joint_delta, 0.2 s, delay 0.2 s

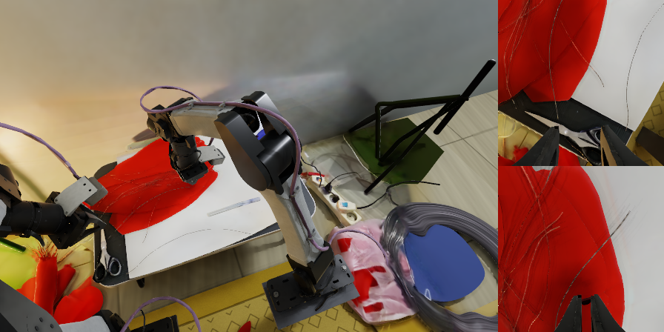R joints 29 120 92 -59 0 103, 352 -8 58, 3 3 -100, -96 -28 -3, 6. L joints 20 77 58 -66 29 79, 246 214 150, 25 -43 -87, -86 -50 1, 28. Camera -110 -15 693, 57 -20 -80, -33 -94 1

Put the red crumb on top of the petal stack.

R549564579460503568494 L500500500500500500501
